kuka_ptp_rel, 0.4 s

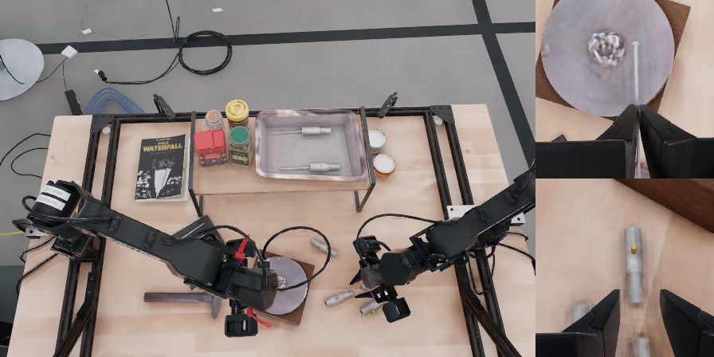R joints 26 78 24 3 5 5, -118 -176 43, -19 59 -78, 95 31 1, 25. L joints -21 108 82 -47 -7 -20, -131 60 111, 1 -33 -95, -100 -1 -1, 2. Camera -296 31 1046, 42 -1 -91, -3 -100 0

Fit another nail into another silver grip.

R: PTP_REL {A1 -0.02, A2 3.61, A3 -0.27, A4 4.34, A5 0.01, A6 -0.57}
R: GRIP(26.0)
L: GRIP(0.0)
